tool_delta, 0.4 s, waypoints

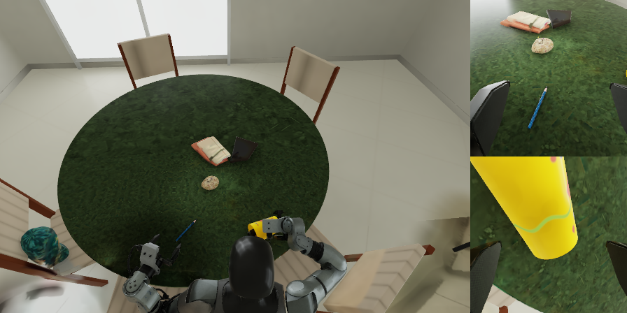R 191 912 369, -22 90 38, 0 -39 92, 82. L -217 810 263, 37 27 89, 93 -2 -38, 82. Camera 1030, 2 78 63, 100 -2 0

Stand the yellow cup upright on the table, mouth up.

R506506510518478459500
